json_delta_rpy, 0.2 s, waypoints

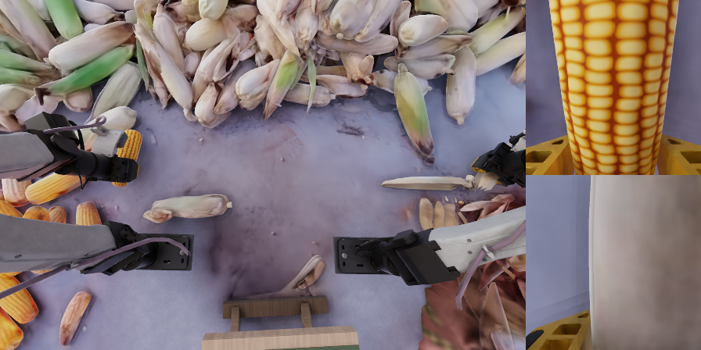R 222 -611 26, 5 -5 -100, -67 -75 1, 24. L 208 392 46, 16 1 -99, -9 -100 -3, 47. Camera 54 -5 660, 23 2 -97, 2 -100 -1

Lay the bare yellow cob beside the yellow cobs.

{"right": {"position": {"x": -6.8, "y": 12.5, "z": -11.2}, "rotation": {"roll": 2.0, "pitch": 1.4, "yaw": 0.0}, "grip": 0.00}, "left": {"position": {"x": -15.5, "y": -9.9, "z": -13.9}, "rotation": {"roll": -1.5, "pitch": 2.4, "yaw": -0.1}, "grip": 0.03}}
